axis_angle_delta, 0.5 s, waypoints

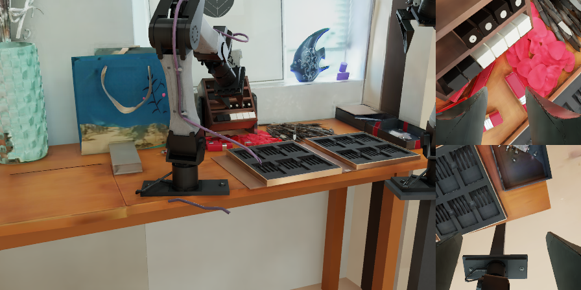R 273 -354 304, 48 0 -87, -2 -100 -1, 87. L 341 167 133, 68 -37 -63, -36 -92 16, 38. Camera -1015 268 444, 95 -3 -31, -4 -100 0

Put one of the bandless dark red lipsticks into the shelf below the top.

right position: 0.0 0.0 0.0; rotation: -0.05 -0.91 0.42 0.1
left position: -4.3 3.8 -8.0; rotation: 0.56 -0.43 -0.71 33.6; gripper: 3.8
